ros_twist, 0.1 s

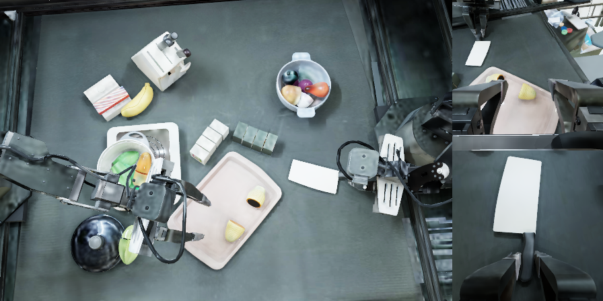R -60 -310 14, 19 41 -89, 96 -25 9, 15. L -137 9 153, -25 -83 -50, -96 29 -1, 48. Camera -213 -29 798, 29 -2 -96, -8 -100 -1

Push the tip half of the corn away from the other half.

right_twist: {linear: {x: 0.000, y: 0.000, z: 0.000}, angular: {x: 0.00, y: 0.00, z: 0.00}}
right_gripper: {position: 0.000}
left_twist: {linear: {x: 0.000, y: 0.000, z: 0.000}, angular: {x: 0.00, y: 0.00, z: 0.00}}
left_gripper: {position: 0.049}
